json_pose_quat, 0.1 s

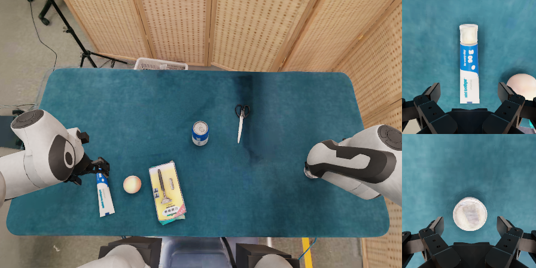R 371 -422 65, 0 0 -100, -8 100 0, 79. L 277 383 86, -24 -9 -97, 33 -94 0, 85. Camera 166 14 863, 36 1 -93, 6 -100 1
{"right": {"position": [0.371, -0.422, 0.065], "rotation": [0.001, -0.040, 0.999, 0.001], "gripper": 0.079}, "left": {"position": [0.277, 0.383, 0.086], "rotation": [0.023, 0.977, 0.168, -0.129], "gripper": 0.085}}

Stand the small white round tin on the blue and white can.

{"right": {"position": [0.370, -0.422, 0.042]}, "left": {"position": [0.276, 0.383, 0.086]}}
